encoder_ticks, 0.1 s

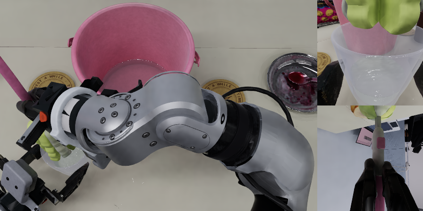R joints -99 -33 40 -5 -58 -60 39, 270 109 288, 39 76 -52, -89 45 0, 4. L joints 12 29 -3 -19 -23 -1 -29, 269 110 75, 79 -60 -9, -61 -80 1, 75. Camera 82 -59 693, 42 2 -91, 4 -100 0
920,1667,2503,1988,1389,1365,2486,4,2190,2374,2014,1828,1788,2040,1716,75

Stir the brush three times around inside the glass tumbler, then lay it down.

918,1668,2502,1991,1391,1366,2487,0,2190,2374,2014,1828,1788,2040,1716,35
